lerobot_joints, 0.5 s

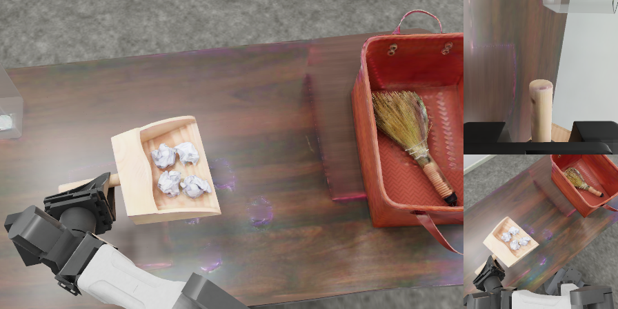R joints 35 81 44 -10 41 -61, 338 66 139, 80 -24 -55, 56 -6 83, 19. Camera -55 8 1050, 36 -16 -92, -41 -91 0
{"j1.pos": 35.0, "j2.pos": 80.8, "j3.pos": 43.8, "j4.pos": -9.9, "j5.pos": 40.7, "j6.pos": -60.7, "grip.pos": 26}

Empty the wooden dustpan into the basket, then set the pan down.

{"j1.pos": 24.0, "j2.pos": 71.5, "j3.pos": 41.1, "j4.pos": -13.2, "j5.pos": 36.1, "j6.pos": -69.5, "grip.pos": 0}
